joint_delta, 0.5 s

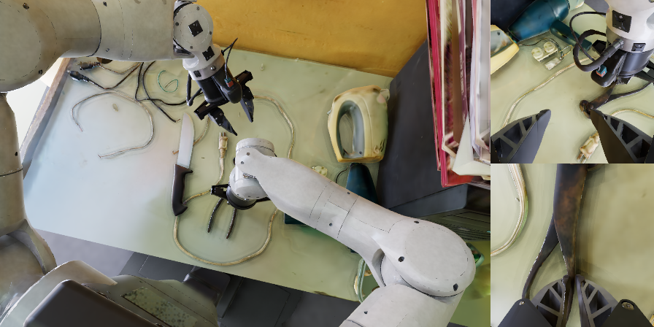R joints -13 -64 -17 -102 159 31 -64, 261 0 16, -19 10 -98, 34 -93 -16, 7. L joints -30 -73 69 -79 -81 -24 -55, 424 60 158, -24 -54 -81, -91 41 0, 45. Camera 174 -69 842, 24 11 -97, 42 -91 0

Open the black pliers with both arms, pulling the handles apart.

R501518501497500497504493 L500500500500500500500501
